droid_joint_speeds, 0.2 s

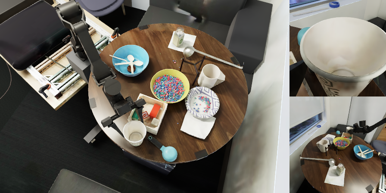R joints -16 108 54 28 0 0, 493 -136 89, 87 -24 -43, -26 -96 0, 85. Camera 702 -289 872, -31 33 -89, 74 68 0

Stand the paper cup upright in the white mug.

[0.00, 0.26, 0.23, 0.03, 0.01, 0.00, 0.01]
